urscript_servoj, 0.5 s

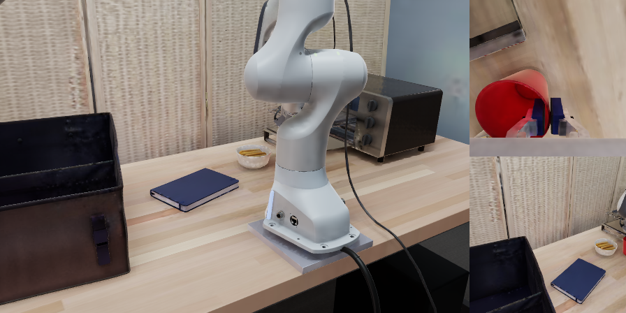R joints -26 9 -8 -162 17 171 -75, 286 -216 74, 2 2 -100, -94 33 -1, 6. Camera -722 610 549, 80 -48 -36, -52 -86 0
servoj([-0.4460, 0.1602, -0.1428, -2.8272, 0.2920, 2.9874, -1.3141])
rq_move(237)

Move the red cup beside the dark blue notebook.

servoj([-0.4022, -0.0990, -0.2443, -2.9110, -0.0048, 2.8582, -1.0680])
rq_move(255)
